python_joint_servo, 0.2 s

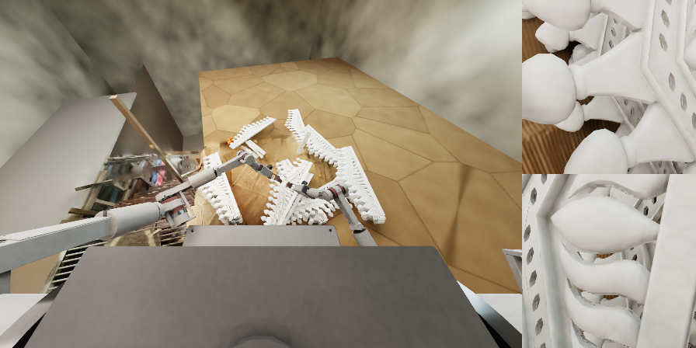R joints 109 -75 -113 -96 20 70 50, 556 -188 182, 56 22 -80, -28 -86 -43, 78. L joints -124 -98 148 -60 -47 54 -7, 622 -95 180, 7 -61 -79, -63 -64 43, 78. Torso joints 11. Base. Camera 114 -1 948, 59 0 -81, 0 -100 0
right.servo_j([1.899, -1.301, -1.980, -1.674, 0.346, 1.219, 0.866])
right.gripper.move(0.078)
left.servo_j([-2.169, -1.702, 2.576, -1.044, -0.824, 0.951, -0.116])
left.gripper.move(0.078)
torso.move(0.011)
base.move(0.000, 0.000, 0.000)

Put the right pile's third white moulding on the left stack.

right.servo_j([1.898, -1.301, -1.980, -1.675, 0.346, 1.218, 0.867])
base.move(-0.004, 0.002, 0.020)
